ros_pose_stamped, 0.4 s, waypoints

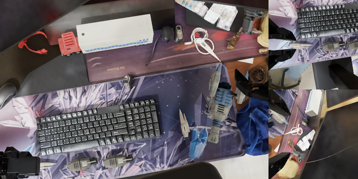R 373 -327 201, 78 24 -58, 29 -96 -1, 108. L 196 356 53, -4 -21 -98, -99 15 1, 29. Camera 167 36 1088, 19 -3 -98, -17 -99 0
right_pose: {position: {x: 0.3733, y: -0.3266, z: 0.2015}, orientation: {x: -0.879, y: -0.126, z: -0.455, w: 0.071}}
right_gripper: {position: 0.1080}
left_pose: {position: {x: 0.1963, y: 0.3558, z: 0.0535}, orientation: {x: 0.650, y: -0.753, z: 0.067, w: 0.082}}
left_gripper: {position: 0.0290}

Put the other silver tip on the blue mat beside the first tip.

left_pose: {position: {x: 0.1958, y: 0.3571, z: 0.0444}, orientation: {x: 0.650, y: -0.752, z: 0.067, w: 0.083}}
left_gripper: {position: 0.0293}
